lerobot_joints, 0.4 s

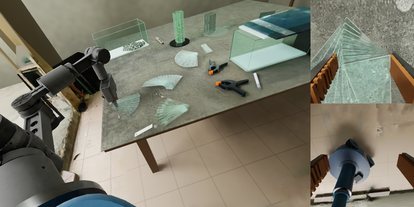R joints 67 10 -113 -57 -130 -93, 272 -486 269, -1 0 -100, -67 -74 0, 68. L joints -18 15 -70 -90 91 -135, 423 688 27, -1 0 -100, 63 77 0, 48. Base. Head 42 48. Camera 176 37 545, 46 58 -68, 64 -74 -20
{"right_j1.pos": 67.0, "right_j2.pos": 10.2, "right_j3.pos": -112.8, "right_j4.pos": -57.0, "right_j5.pos": -130.1, "right_j6.pos": -92.8, "right_grip.pos": 100, "left_j1.pos": -17.9, "left_j2.pos": 14.6, "left_j3.pos": -69.7, "left_j4.pos": -89.8, "left_j5.pos": 91.1, "left_j6.pos": -135.0, "left_grip.pos": 70, "forward.pos": 0.0, "left.pos": 0.0, "turn_left.pos": 0.0, "pan.pos": 42.0, "tilt.pos": 47.9}

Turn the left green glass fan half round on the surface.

{"right_j1.pos": 67.0, "right_j2.pos": 10.2, "right_j3.pos": -112.8, "right_j4.pos": -57.0, "right_j5.pos": -130.1, "right_j6.pos": -92.8, "right_grip.pos": 100, "left_j1.pos": -17.8, "left_j2.pos": 13.0, "left_j3.pos": -71.8, "left_j4.pos": -89.9, "left_j5.pos": 91.1, "left_j6.pos": -152.0, "left_grip.pos": 4, "forward.pos": -0.2, "left.pos": 0.0, "turn_left.pos": 0.0, "pan.pos": 41.8, "tilt.pos": 48.0}
